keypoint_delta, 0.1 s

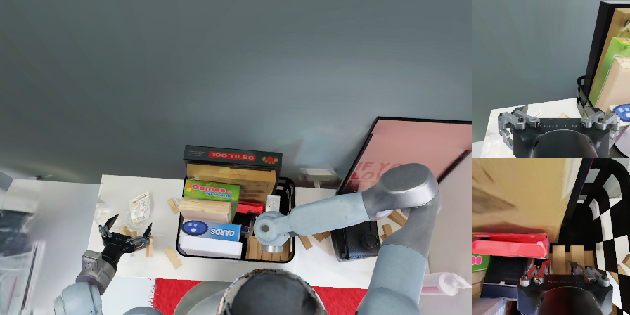R 102 1250 265, 2 96 26, 100 0 -10, 32. L -298 1064 236, 22 56 80, 97 -1 -26, 104. Camera 1284, 0 93 37, 100 0 0

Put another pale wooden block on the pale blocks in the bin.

R500497499496500500506500499
